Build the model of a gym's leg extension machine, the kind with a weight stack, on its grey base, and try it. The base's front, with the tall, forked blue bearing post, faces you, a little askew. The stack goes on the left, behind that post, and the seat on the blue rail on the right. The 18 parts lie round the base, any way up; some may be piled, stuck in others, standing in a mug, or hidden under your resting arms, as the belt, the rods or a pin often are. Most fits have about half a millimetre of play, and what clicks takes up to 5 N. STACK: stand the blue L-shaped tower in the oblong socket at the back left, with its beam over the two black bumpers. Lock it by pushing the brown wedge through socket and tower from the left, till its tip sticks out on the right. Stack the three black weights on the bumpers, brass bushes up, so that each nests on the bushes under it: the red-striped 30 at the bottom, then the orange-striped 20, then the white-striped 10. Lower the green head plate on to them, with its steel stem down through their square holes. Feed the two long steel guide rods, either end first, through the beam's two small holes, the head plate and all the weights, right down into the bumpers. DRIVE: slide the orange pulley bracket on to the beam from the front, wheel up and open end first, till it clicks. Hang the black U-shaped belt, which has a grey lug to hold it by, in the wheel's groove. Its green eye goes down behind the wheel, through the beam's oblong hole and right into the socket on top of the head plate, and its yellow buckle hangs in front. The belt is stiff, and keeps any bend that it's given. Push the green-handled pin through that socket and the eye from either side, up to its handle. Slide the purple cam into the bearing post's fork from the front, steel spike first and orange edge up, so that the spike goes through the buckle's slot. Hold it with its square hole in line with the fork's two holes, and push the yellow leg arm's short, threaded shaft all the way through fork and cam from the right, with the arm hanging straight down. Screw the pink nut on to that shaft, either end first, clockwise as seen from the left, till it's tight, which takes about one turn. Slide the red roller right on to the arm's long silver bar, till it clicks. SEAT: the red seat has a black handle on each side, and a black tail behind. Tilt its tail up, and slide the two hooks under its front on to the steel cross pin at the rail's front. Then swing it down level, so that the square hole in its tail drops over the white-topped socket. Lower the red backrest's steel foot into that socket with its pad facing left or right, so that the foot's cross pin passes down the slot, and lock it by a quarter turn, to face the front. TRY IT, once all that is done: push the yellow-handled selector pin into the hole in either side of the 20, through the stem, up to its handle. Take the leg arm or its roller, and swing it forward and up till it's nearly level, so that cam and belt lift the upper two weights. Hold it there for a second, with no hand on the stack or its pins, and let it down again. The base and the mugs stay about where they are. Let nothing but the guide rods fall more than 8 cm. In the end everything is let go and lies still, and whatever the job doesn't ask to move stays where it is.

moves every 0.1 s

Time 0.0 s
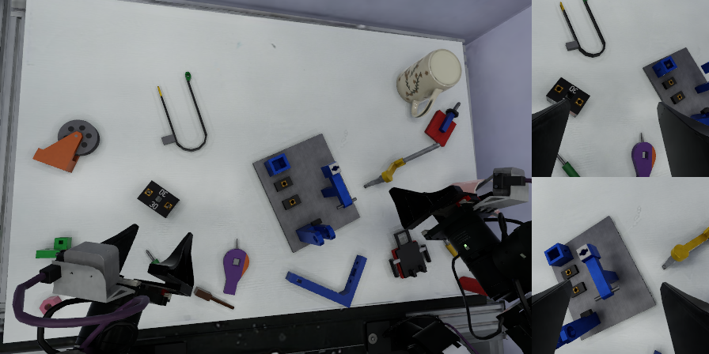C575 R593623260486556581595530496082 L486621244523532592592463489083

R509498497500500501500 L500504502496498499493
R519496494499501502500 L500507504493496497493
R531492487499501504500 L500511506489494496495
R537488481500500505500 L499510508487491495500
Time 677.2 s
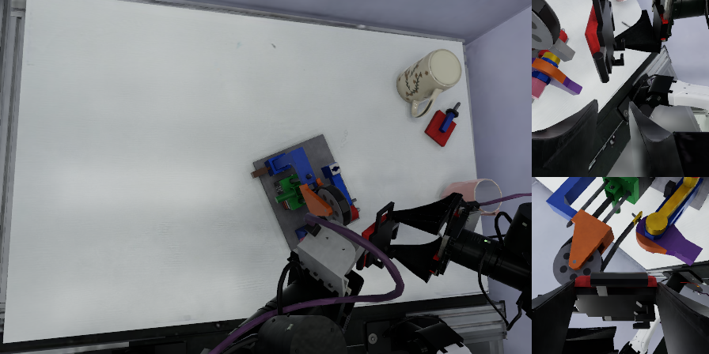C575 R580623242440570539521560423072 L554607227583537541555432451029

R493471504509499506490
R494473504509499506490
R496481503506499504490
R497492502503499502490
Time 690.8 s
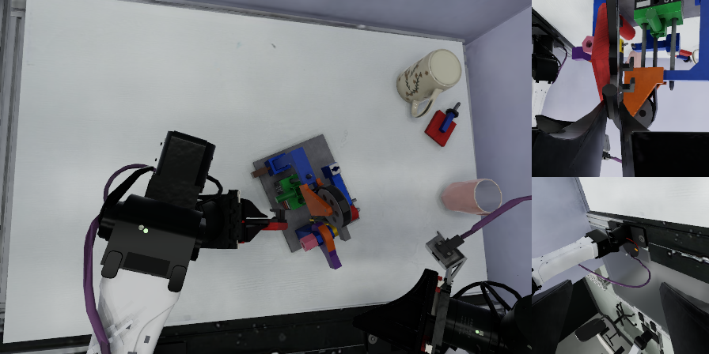C575 R558609212428565523561576478081 L524628245558581496501504600011

R490497509516495499500 L500500502
R489498509516494499500
R488499509516494498500
R489499510515495499500
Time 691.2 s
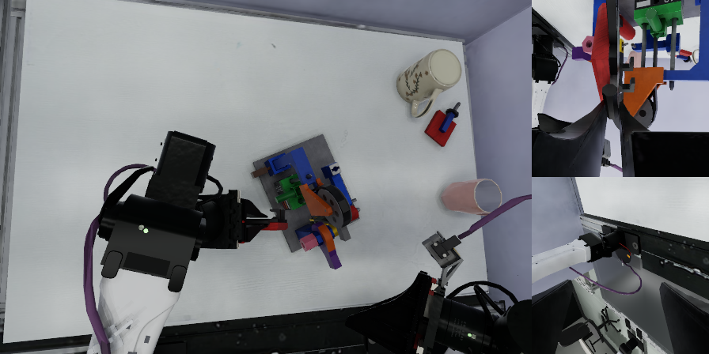C575 R556610213429565526564575488081 L524628245558581496501504600011

R491497508513496500500
R493495507510497501500
R495495506508498502500
R495496505506498502500
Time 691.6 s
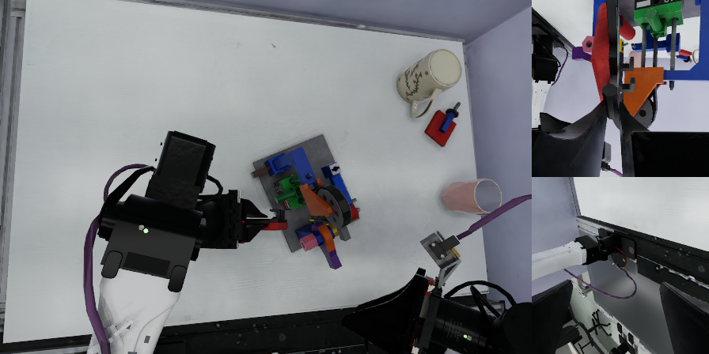C575 R555610214429565528565575492081 L524628245558581496501504600011

R495495505506498502500
R495496504506499502500
R496496504505499502500
R497498502503499501500
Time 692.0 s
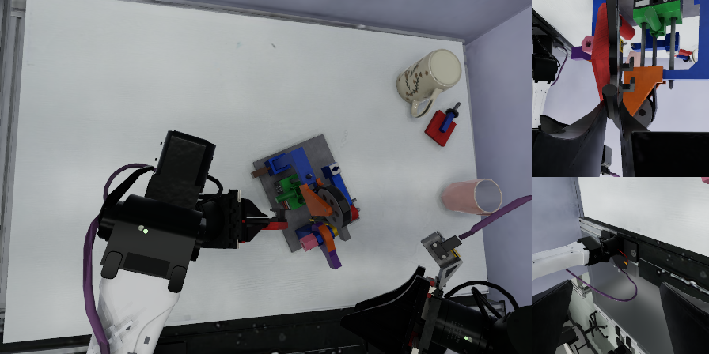C575 R554609214427562529564577497081 L524627246558581497501503600011

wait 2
R501502500
R501503500
R501503499
R501503499
R501502499
R501502500
R501502500
R501502500
R496506506506499496500
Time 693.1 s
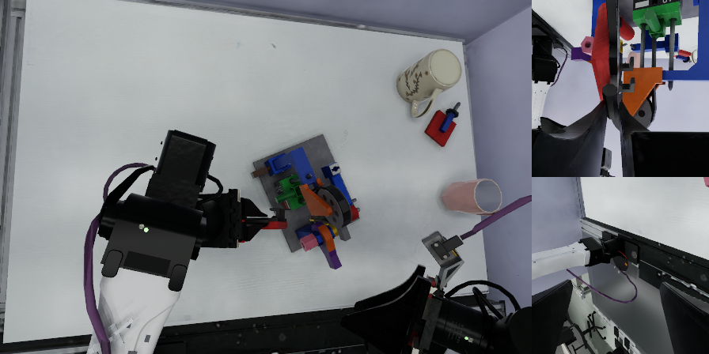C575 R554608215427561530564577498081 L524628246558581497501503600011

R491510512513497493500
R486513517520495491500
R483513521524493490500
R483511523526494490500
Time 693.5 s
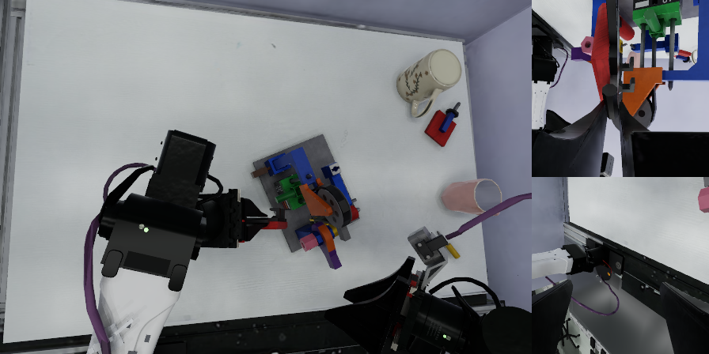C575 R550613218430563535570570513081 L524628246558581497501503600011

R483509525527494490500
R483508524527494489500
R483507524528495489500
R483506524528495489500
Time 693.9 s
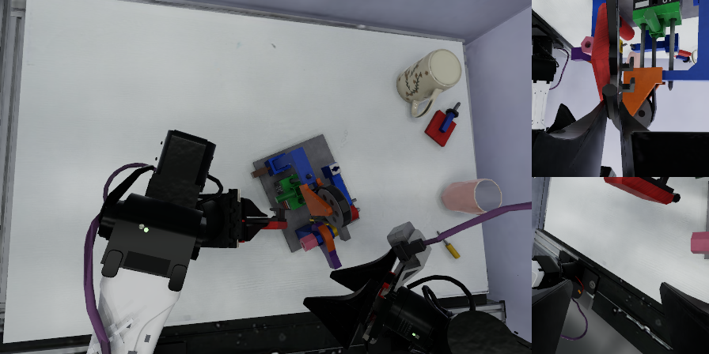C575 R545616222434561543575559531081 L524628246558581497501503600011

R483504524528495489500
R484503523527496488500
R483503522527496488500
R483502520527497487500
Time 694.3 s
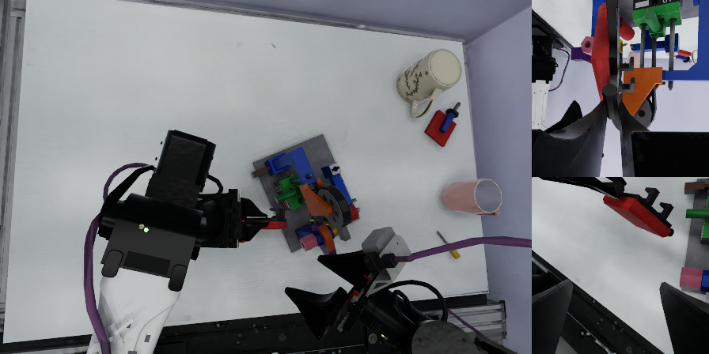C575 R540619227437557553578540548081 L524628246558581497501503600011

R484500520528497487500
R485500519527498487500
R485499518527498487500
R486498516527499487500
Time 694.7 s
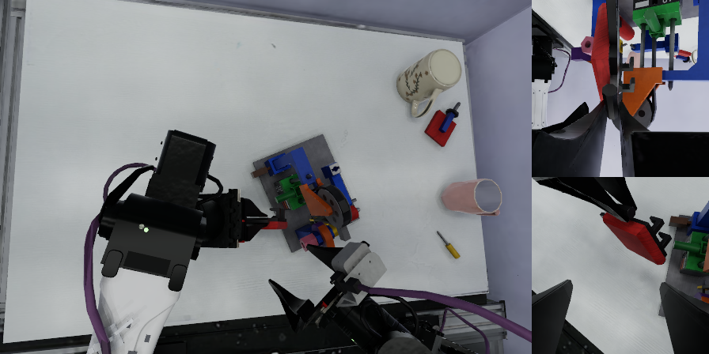C575 R534621231442551564578514561081 L524628246558581497501503600011

R486498514527500486500
R487497512526500486500
R488496511526501485500
R490496509525502485500
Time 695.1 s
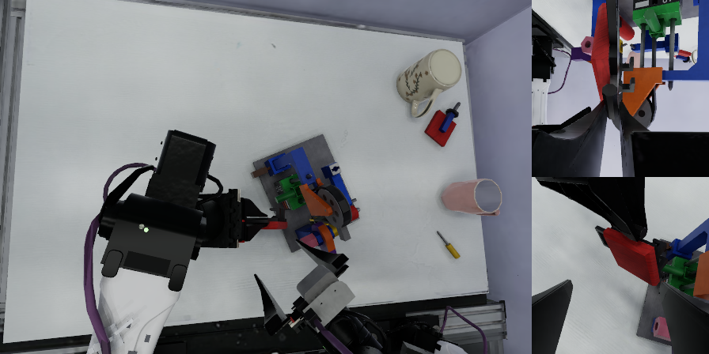C575 R529622232446543572576488564081 L524628246558581497501503600011

R491496507525502484500
R492497505524503484500
R494498504524503483500
R496499503523503482500
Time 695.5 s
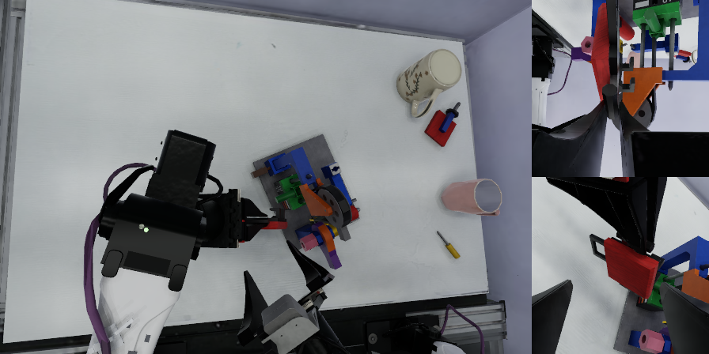C575 R525623232451534580571462559081 L524628246558581497501503600011

R498499503522503481500
R499500503520503480500
R500500503519503479500
R501503503518502478500
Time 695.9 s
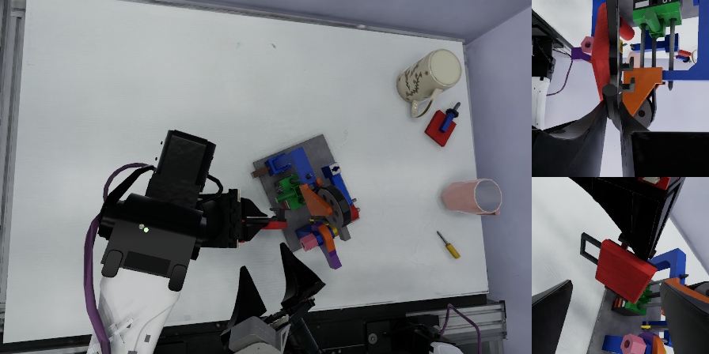C575 R524625232457528586560438550081 L524628246558581497501503600011

R501504502517502478500
R502505503516501477500
R502506503515501476500
R502507503514501476500
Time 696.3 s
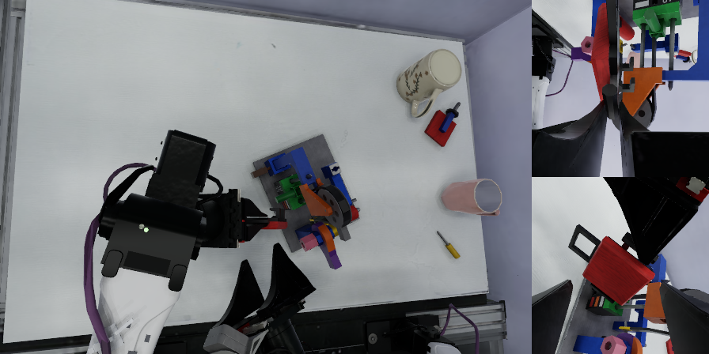C575 R523628233462524589543419540081 L524628246558581497501503600011

R502507503514500476500
R502508502513500475500
R502507501513500475500
R502507501512500475500
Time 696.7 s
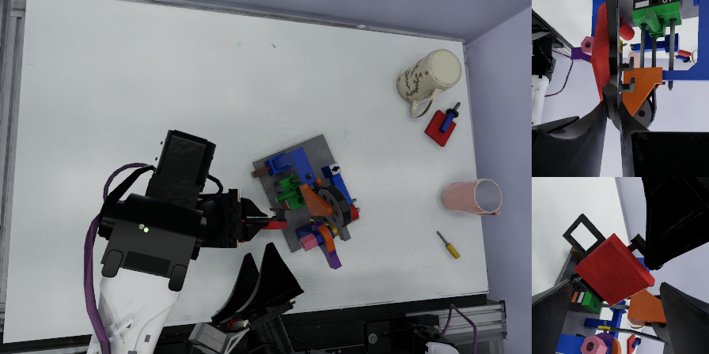C575 R523631234466522591520407530081 L524628246558581497501503600011

R502507500512500475500
R502508499512501474500
R502508499512501474500
R501508498511501474500
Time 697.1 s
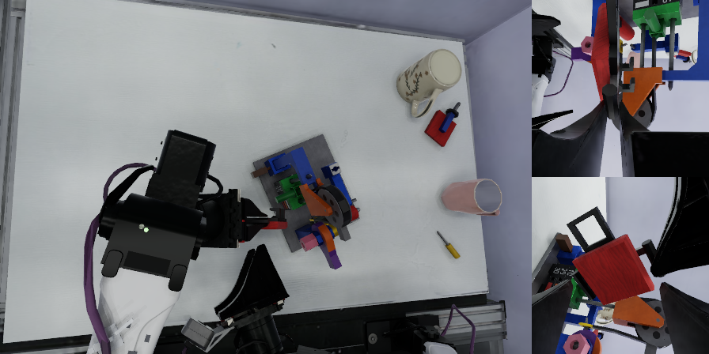C575 R523634234469520593496402520081 L524628246558581497501503600011

R502508498511501474500
R502507497510501475500
R502507497510501476500
R502505497508501481500
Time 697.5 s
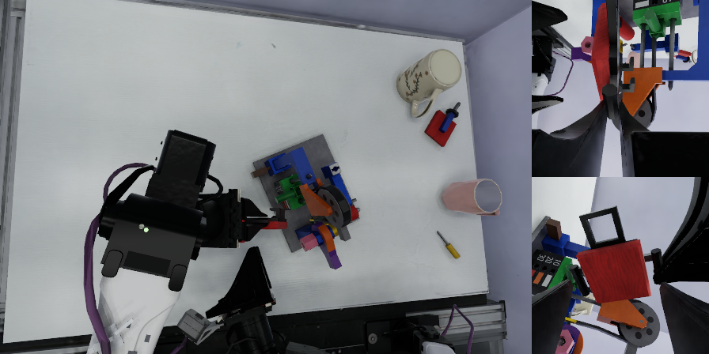C575 R522637234473519594472405511081 L524628246558581497501503600011

R502505497507501482500
R502505497507502482500
R502504496506502485500
R502505496505502487500
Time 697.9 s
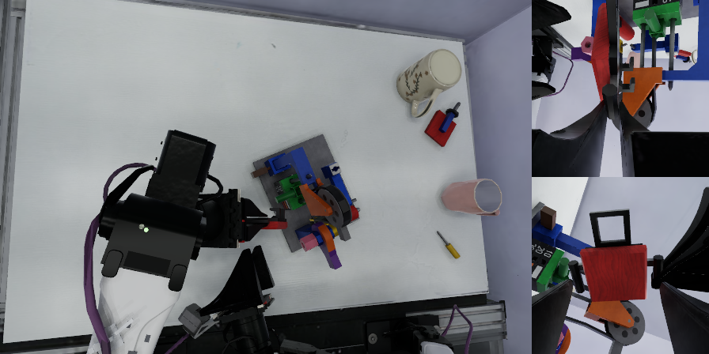C575 R522639234476517595457410505081 L524628246558581497501503600011

R503504496505502489500
R503502497504502493500
R503502497503502495500
R503502498502502497500
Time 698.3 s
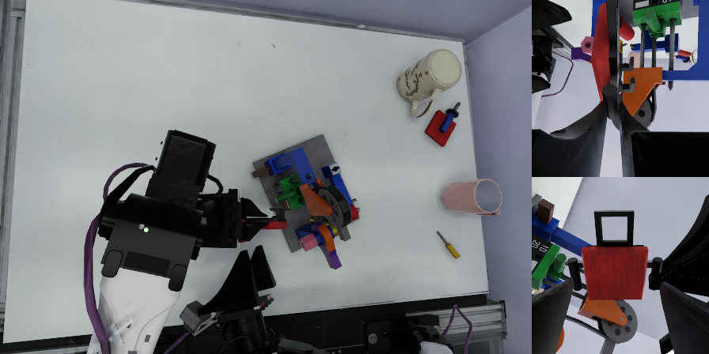C575 R522639234477516596450413502081 L524628246558581497501503600011

R503501498
R503502497
R503502497
R502502498
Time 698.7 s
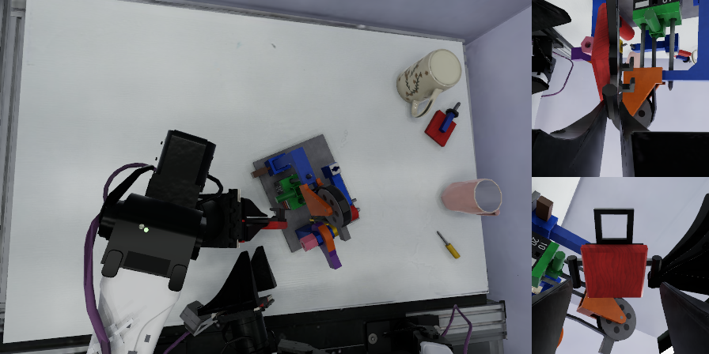C575 R522639233478515596450414502081 L524628246558581497501503600011

R502502499
R501501500
hold
hold
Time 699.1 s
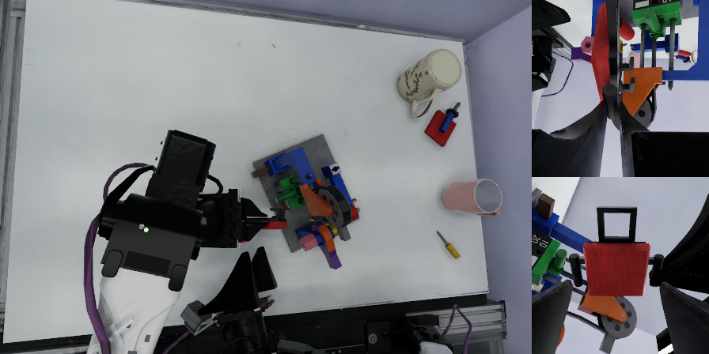C575 R523640233479515597449414502081 L524628246558581497501503600011

hold
R498501508
R497502516499500501500
R497502515
R495501518
R493498519
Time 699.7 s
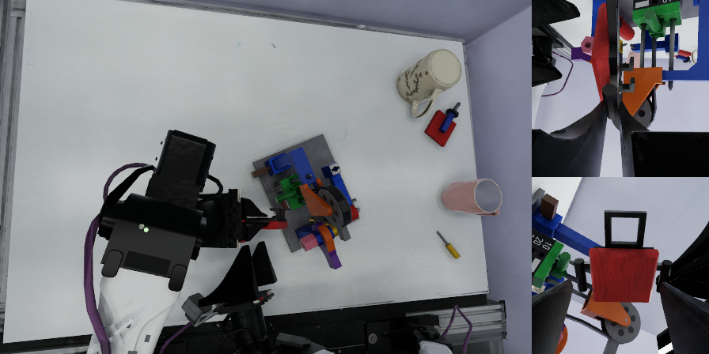C575 R523641235480515597448414503081 L524628246558581497501503600011

R491497517498498502500
R490496517499498502500
R489494515499498503500
R488494515499498503500
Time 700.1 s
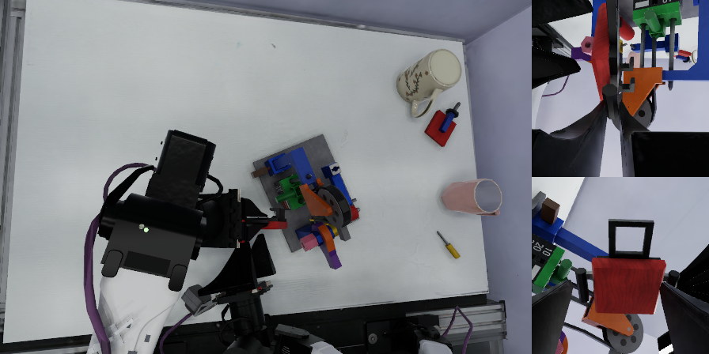C575 R523643239481516597448415504081 L524628246558581497501503600011

R489493513499498503500
R489492513500498503500
R489492513500498503500
R490493512500498503500
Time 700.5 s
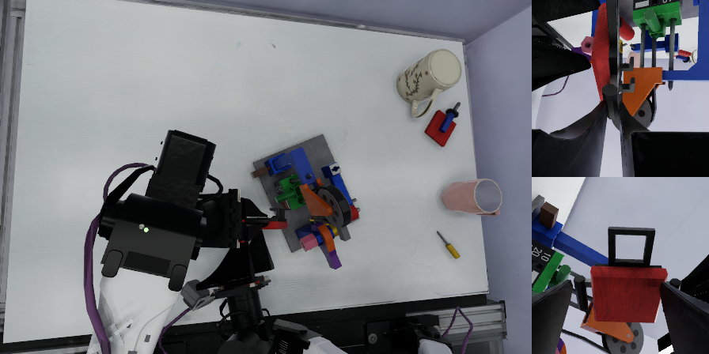C575 R522644241481516597448415504081 L524628246558581497501503600011

R490492510500498503500
R491492509500498503500
R492491509499498503500
R492491509499498503500
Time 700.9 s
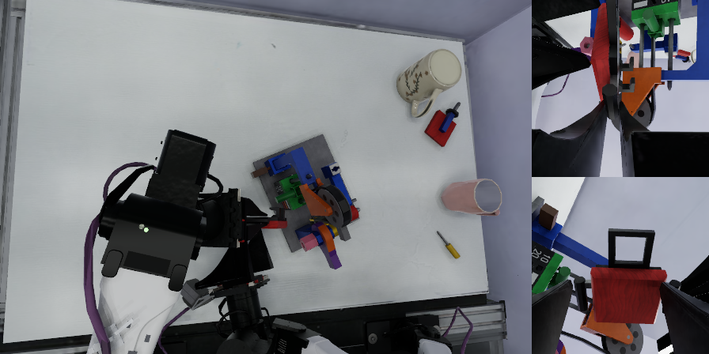C575 R522644242481516597448415504081 L524628246558582497501503600011

R492491509499498503500
R493492508500498502500
R497496505 L500501498
hold
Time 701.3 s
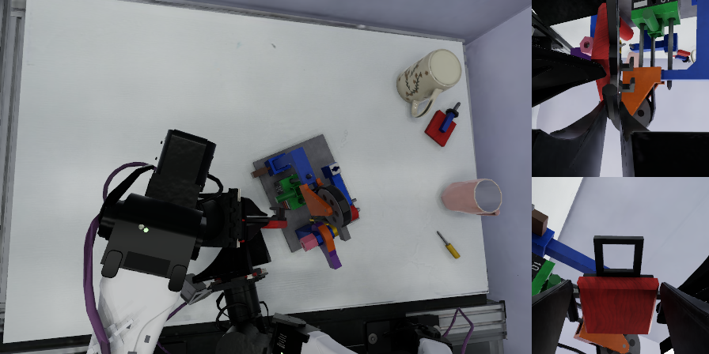C575 R520642245480516597449414504081 L524627246558582497501503600011

R498500496
R499500497
R500500498
R500500498
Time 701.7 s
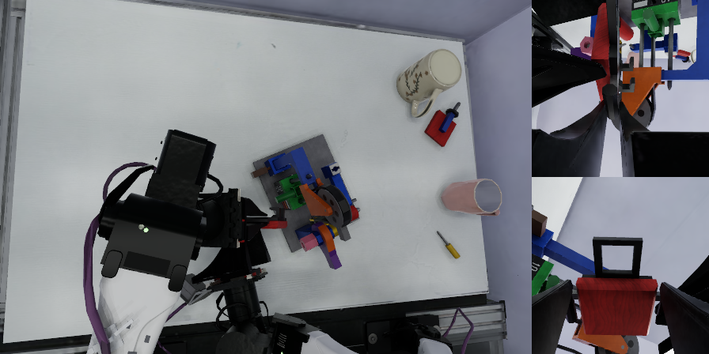C575 R520641245479516596449414504081 L524627246558582497501503600011

R500500498
R501500498
R501501498
R501501498
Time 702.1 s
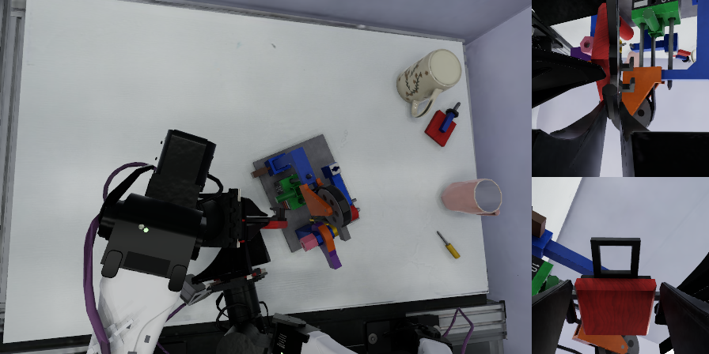C575 R520641245479516596450414503081 L524627246558581497501503600011

R501501498
R502501499
R502501500
R502501500
R502501500
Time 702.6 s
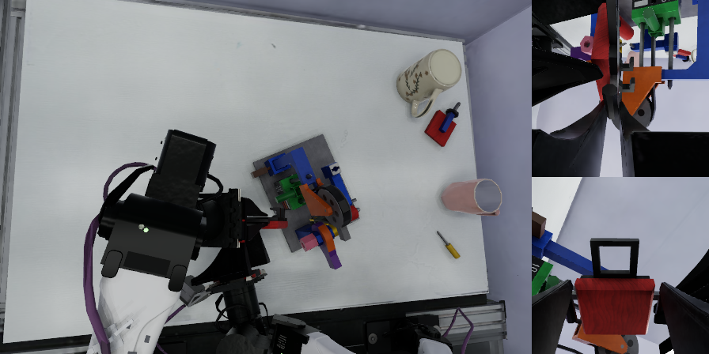C575 R520641244478516596450414503081 L524627246558581497501503600011

R502501500500501500460
R502501500500501500460
R502501500500501500460
R502501500500501499460
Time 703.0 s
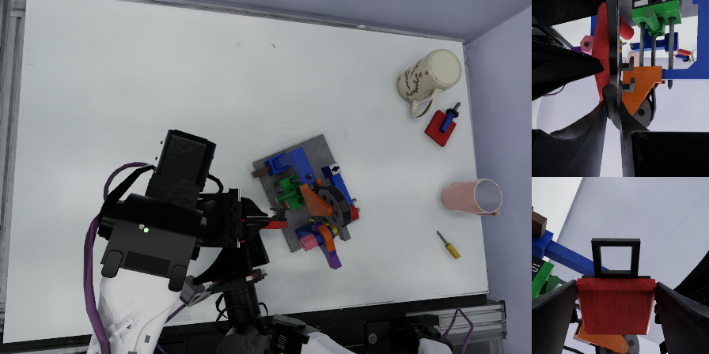C575 R520641244479516596450413503072 L524627246558581497501503600011

R502501500500500499460
hold
hold
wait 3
L500501500500500500514
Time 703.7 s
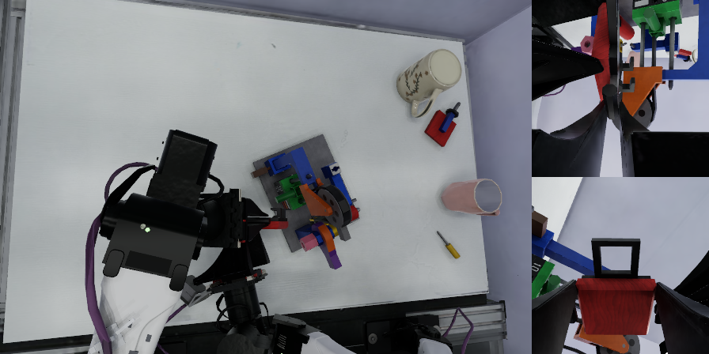C575 R520642244479516596450414503072 L525627246558581497501503600011

L500500501500500500513
L500500501500500500512
R498496501
R497495501 L495495501
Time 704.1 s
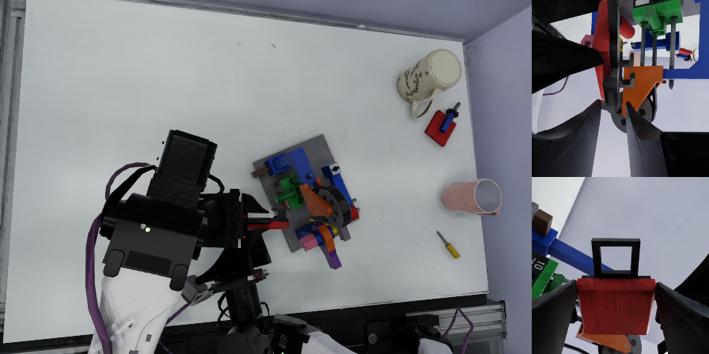C575 R521643244479517596448415504072 L525627246559581497501503600023

R497495501 L490489502
R497495501 L486482502
R497495501 L481475505
R497495501 L481474504
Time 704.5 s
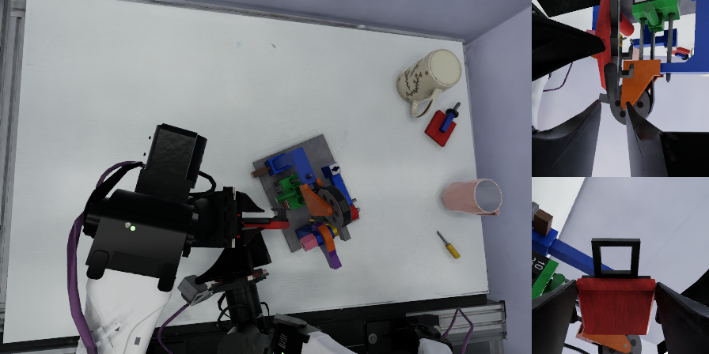C575 R521643244479517596448415504072 L522623247558581497500504600023

R497495501 L483477501
R498495501 L488485499
R499497501 L493491499
R500498500 L496495500
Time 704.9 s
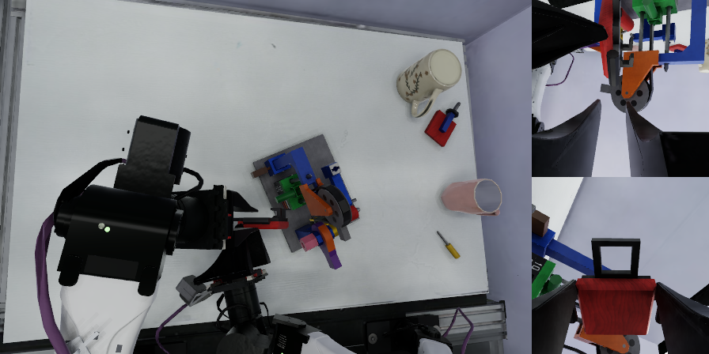C575 R520642244479516596449414503072 L519620246558581496501505600023

L497495501
L497495502
L497494503
L497495503
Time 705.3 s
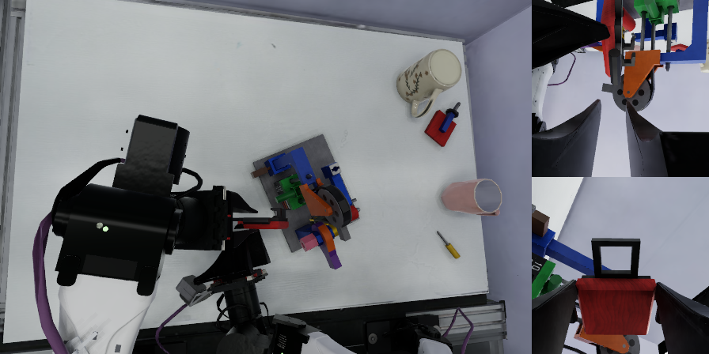C575 R520642244479516596449414503072 L518619246558581496501504600023

L498497502
hold
hold
hold
R500500500 L496499499504501501500
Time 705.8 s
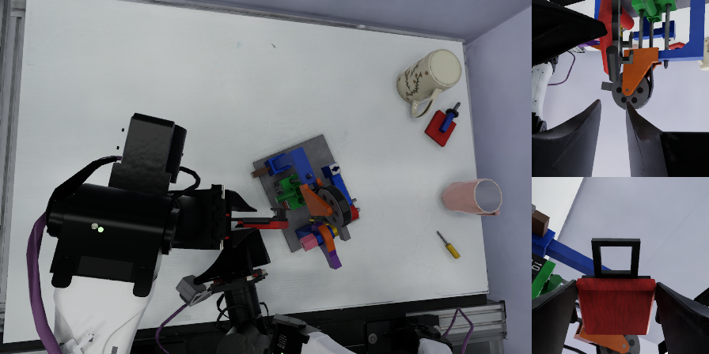C575 R520642244479516596449414503072 L518619246558581497502503600023

L492499497508504502500
L485498494514506503500
L479497490520509505500
L475498487524510507500
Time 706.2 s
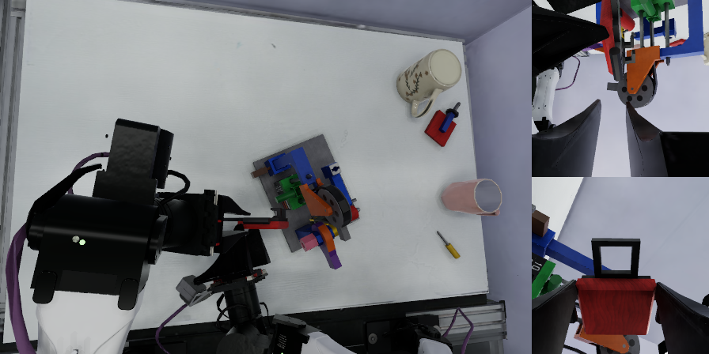C575 R520642244479516596449414503072 L514618245557582501507494600023

L474498487527511509500
L474502490527512511500
L474505492526512512500
L474507493526512513500
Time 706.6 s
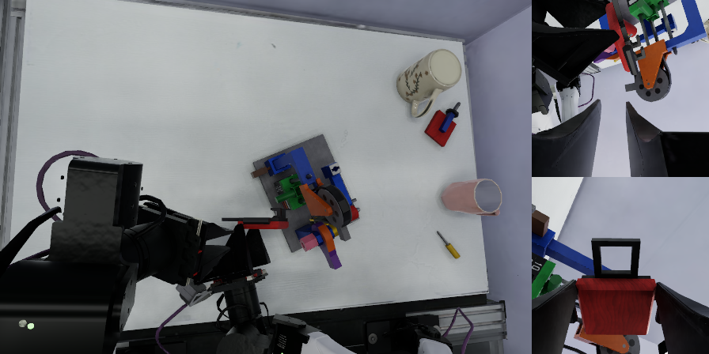C575 R520642244479516596449414503072 L507616240553584514518473595023

L473508494526512514500
L473508494526512515500
L473507495526511516500
L472509496525511517500
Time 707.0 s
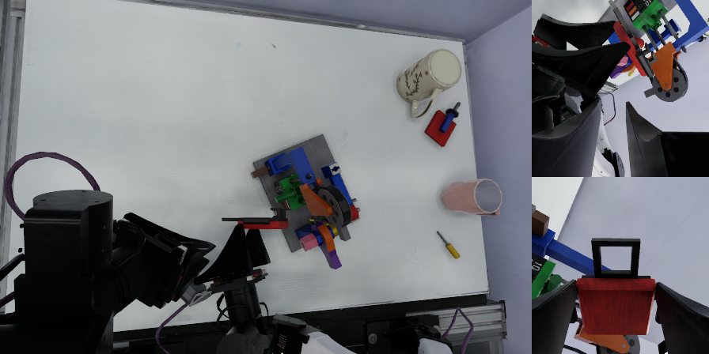C575 R520642244479516596449414503072 L501617236545585527531457585023

L472509496525511517500
L471510497524511518500
L471510498524511519500
L471510499524511520500
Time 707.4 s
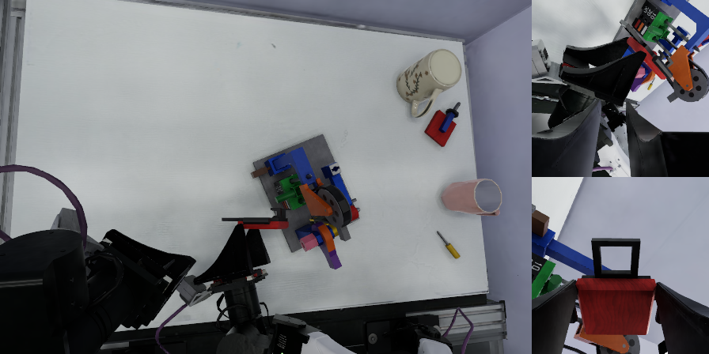C575 R520642244479516596449414503072 L494618232537584539546447571023

L470510499523510521500
L471510500522509522500
L471509502521509522500
L476508504517507519500
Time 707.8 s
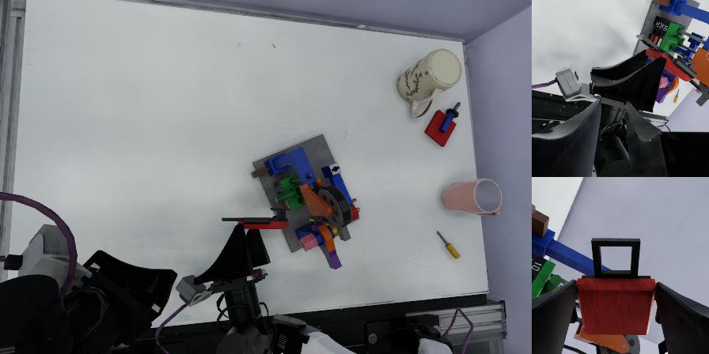C575 R520642244479516596449414503072 L487620228528582550561444557023

L479507507514505516500
R494499509498500503490 L485506509510503512500
R488497517496499507490 L489505510508501508500
R481495529493499513490 L491504510507500506500
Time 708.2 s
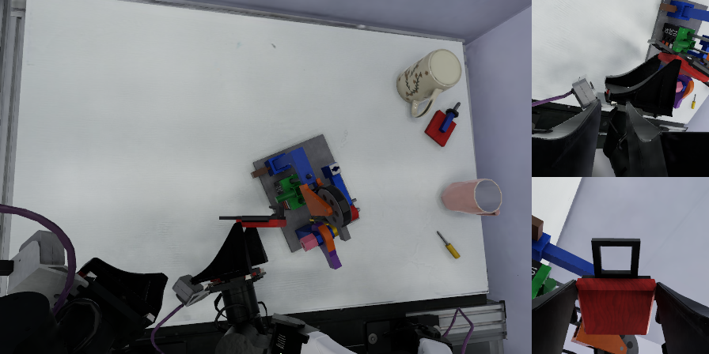C575 R518639246478516596454411504072 L484621227524581554567446551023

R477497538490498516490 L492504510506499505500
R481506534489498513490 L493503510506499504500
R480514534487497511490 L493503510505498504500
R480519533486496511490 L495502509505499503500
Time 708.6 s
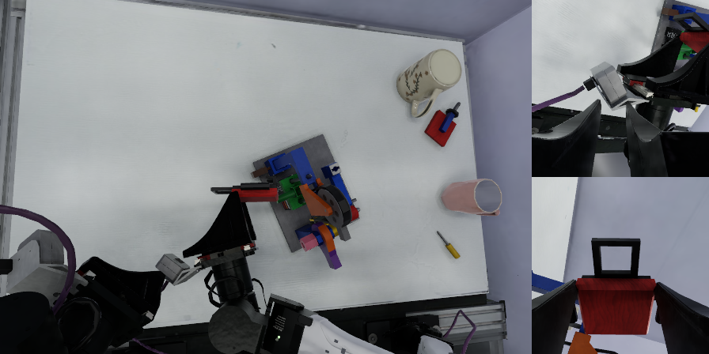C575 R513632258475517595472404510072 L483622228522580555569447550023

R481521528487496508490 L496499508504499502500
R484517531486496511490 L498499505503499501500
R486515535485497513490 L499499503
R487516528487497510490
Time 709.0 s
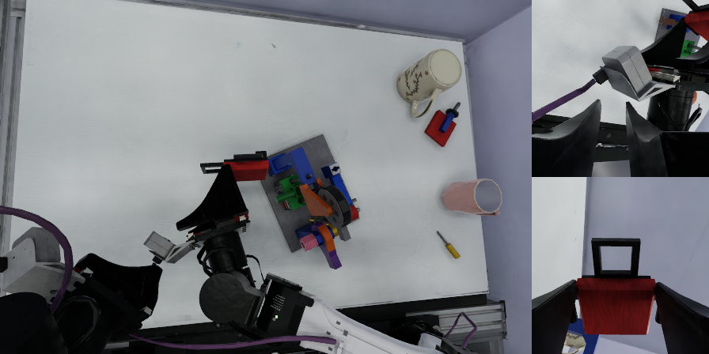C575 R509630268471522593486403519072 L482621230520579558569447548023

R488514531486498512490
R490515532484497514490
R490512537482498517490
R494510540481498519490
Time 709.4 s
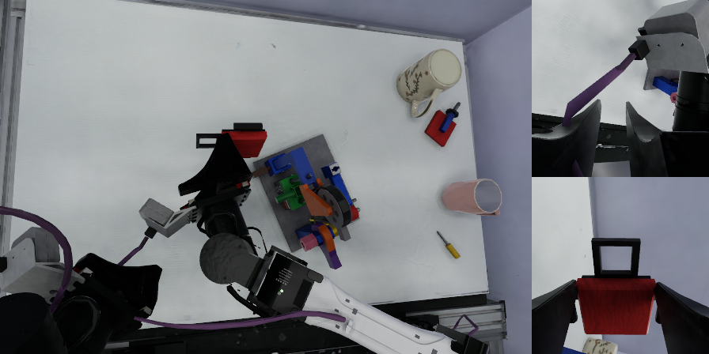C575 R507626279466526590503404529072 L482621230520579559569447548023

R502509540480499519490
R507510537478499519490
R515512531477499516490
R520513527477499515490
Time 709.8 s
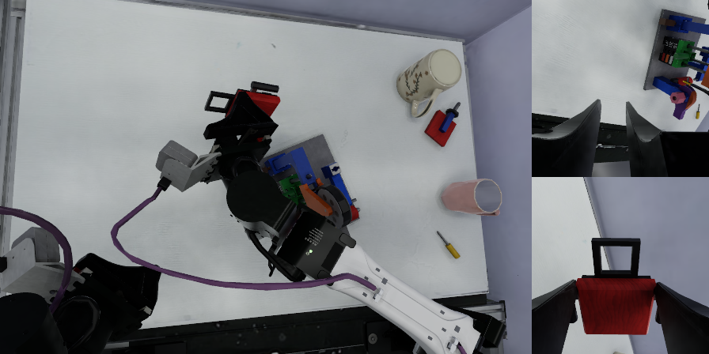C575 R512621292462532587523412542072 L482621230520579559569447548023

R519516519480499511490
R524515513481500509490
R528507508482500508490
R534499507483501509490
